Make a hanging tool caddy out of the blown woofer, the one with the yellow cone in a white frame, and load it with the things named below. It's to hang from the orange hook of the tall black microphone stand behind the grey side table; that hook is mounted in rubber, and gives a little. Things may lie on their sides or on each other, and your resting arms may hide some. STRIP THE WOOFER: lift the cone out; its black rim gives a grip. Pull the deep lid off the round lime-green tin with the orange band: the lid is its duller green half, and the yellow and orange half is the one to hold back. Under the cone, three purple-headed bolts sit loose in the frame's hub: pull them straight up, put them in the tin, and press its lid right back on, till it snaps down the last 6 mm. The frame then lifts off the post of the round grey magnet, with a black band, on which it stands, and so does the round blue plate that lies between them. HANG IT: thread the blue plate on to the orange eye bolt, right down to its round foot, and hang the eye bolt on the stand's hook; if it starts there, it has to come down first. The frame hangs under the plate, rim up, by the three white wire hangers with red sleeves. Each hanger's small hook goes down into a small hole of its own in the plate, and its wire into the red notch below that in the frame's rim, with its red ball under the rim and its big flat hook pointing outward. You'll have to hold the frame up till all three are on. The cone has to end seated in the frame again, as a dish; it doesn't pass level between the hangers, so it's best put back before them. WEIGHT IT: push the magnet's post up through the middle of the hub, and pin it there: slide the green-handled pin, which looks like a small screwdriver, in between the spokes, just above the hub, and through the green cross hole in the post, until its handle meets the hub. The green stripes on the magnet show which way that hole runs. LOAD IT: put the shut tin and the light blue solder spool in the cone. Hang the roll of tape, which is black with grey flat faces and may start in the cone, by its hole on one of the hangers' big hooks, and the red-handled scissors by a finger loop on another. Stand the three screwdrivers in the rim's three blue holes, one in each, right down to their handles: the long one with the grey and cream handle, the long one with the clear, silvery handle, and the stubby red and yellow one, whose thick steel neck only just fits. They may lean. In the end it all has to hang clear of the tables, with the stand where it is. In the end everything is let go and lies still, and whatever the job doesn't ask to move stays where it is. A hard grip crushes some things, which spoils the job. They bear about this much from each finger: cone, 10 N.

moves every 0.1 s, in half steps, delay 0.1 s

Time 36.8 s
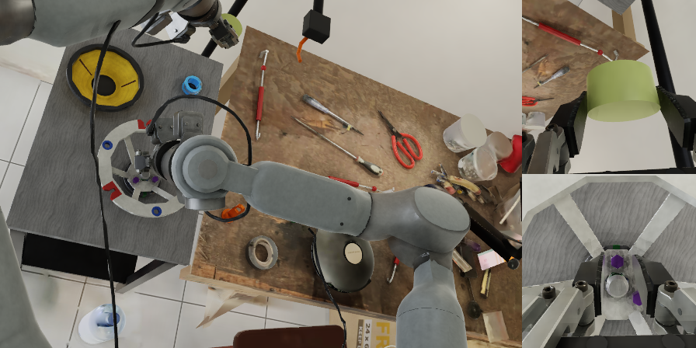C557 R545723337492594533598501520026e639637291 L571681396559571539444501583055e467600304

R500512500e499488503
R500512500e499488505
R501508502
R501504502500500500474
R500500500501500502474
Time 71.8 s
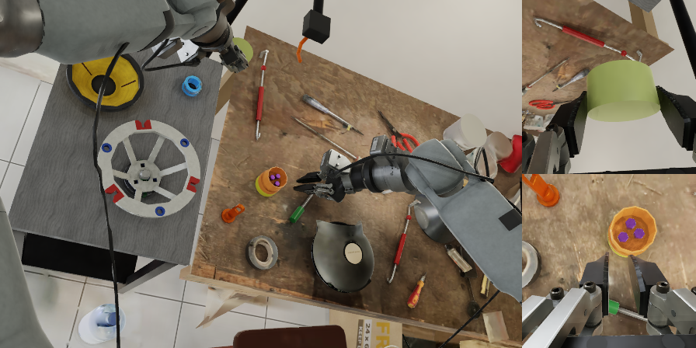C557 R625709331464593512535502594019e689612242 L580686386562571535451500587054e469601305

R527484479504512502500 L528520464498506501490
R525482480504514502500e510488452 L527516467500506500490
R534476472503520505500e512490432 L535522458500508500490
R553476461503524505500 L549530442500512500490
R529484478502514503500 L531520462500508500490
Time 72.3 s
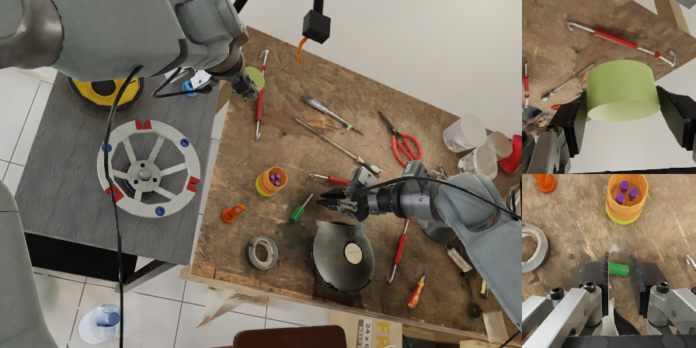C557 R636704323463591521552501586019e694611224 L590692375564571530457500590054e472602307

R527484479502514503500 L529520463500508500490
R537478473503520505500 L535524458500510500490
R551476464504524507500 L546532441498512501490
R528482481504514502500 L528522464498506501490
R507492496 L528520464500508500490
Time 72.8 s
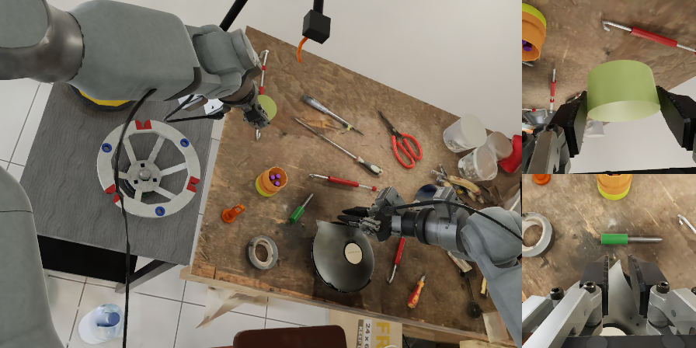C557 R646700315464589528565503576019e695613207 L599697364566571525465500594054e477604308

R495494503 L535524458500510500490
R500498504 L546532441498512501490
R500498504 L528520464500506500490
R502498503 L526520466500506500490
R499498503 L535524458500508500490
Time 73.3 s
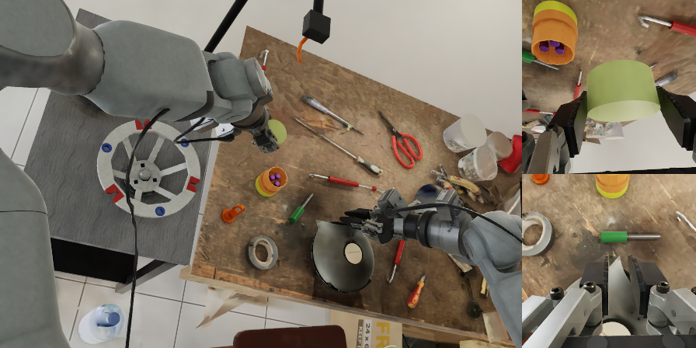C557 R646700315464589529566502575019e694613205 L607702355567571520471500596054e482607310

R499498503 L544528445500512500490
R502498503 L528520462500508500490
R502498503 L519516474498504501490
R499498503 L520516476500504500490
R499498503 L521516473500506500490
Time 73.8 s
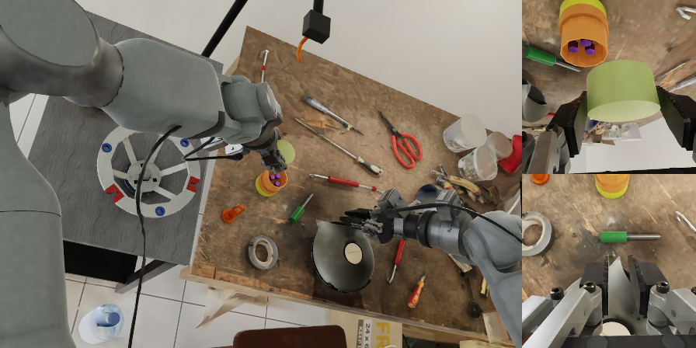C557 R646700315464589529566502575019e694613205 L615706346569571516477500597054e487610311

R502498503 L517514478
R502498503 L513510483500504500490
R499498503 L511508487e503520501
R499498503 L507508489e500520500
R502498503 L508506490497502499490
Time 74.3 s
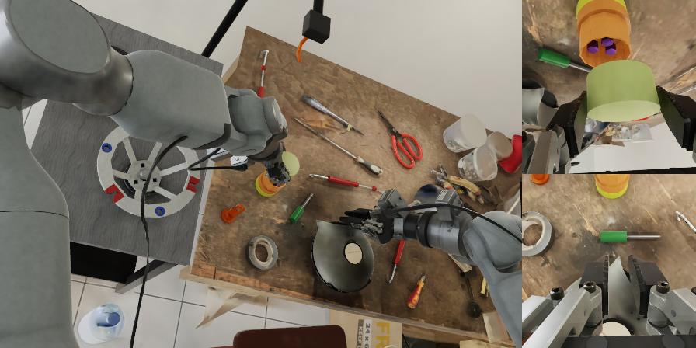C557 R646700315464589529566502575019e694613205 L619709342569571514481500598054e489612312

R502498503 L508504493
R499498503 L506504494
R499498503 L506504491
R502498503 L505504492
R502498503 L505502492e497516499
